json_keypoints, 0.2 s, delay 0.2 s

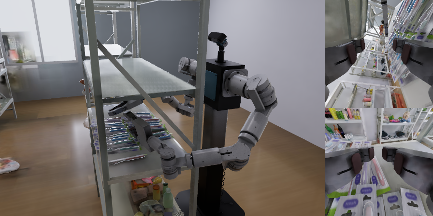R 679 -428 56, 86 -27 -44, -29 -96 1, 35. L 631 61 173, 16 -99 -4, -22 0 -98, 99. Camera 892 1350 733, -32 -88 -34, -94 34 0
{"right": {"points": [575.4, -396.2, 108.2, 686.7, -401.7, 55.9, 670.5, -454.6, 56.2]}, "left": {"points": [611.3, 179.4, 177.1, 617.6, 61.0, 114.7, 644.0, 61.2, 231.0]}}

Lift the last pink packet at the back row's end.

{"right": {"points": [574.2, -396.0, 96.0, 681.4, -408.5, 40.1, 669.9, -445.9, 40.2]}, "left": {"points": [611.4, 179.4, 177.0, 617.6, 60.9, 114.6, 644.0, 61.2, 231.1]}}
